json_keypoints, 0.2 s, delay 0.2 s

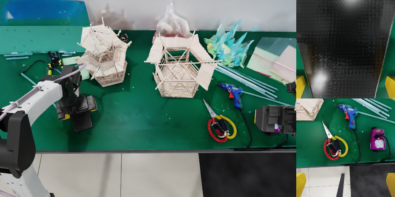R 276 -354 308, 49 0 -87, 1 -100 0, 94. L 372 287 12, 1 0 -100, 36 -93 0, 94. Camera 73 -14 813, 43 2 -90, 5 -100 0
{"right": {"points": [216.6, -354.9, 412.6, 275.1, -297.3, 308.1, 276.2, -411.3, 308.1]}, "left": {"points": [371.3, 286.8, 132.3, 392.3, 233.7, 12.3, 351.6, 340.2, 12.2]}}

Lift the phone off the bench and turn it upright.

{"right": {"points": [208.3, -340.5, 395.6, 278.2, -269.3, 307.8, 277.1, -381.9, 289.7]}, "left": {"points": [371.3, 287.0, 132.3, 382.1, 262.1, 12.2, 362.6, 313.1, 12.3]}}
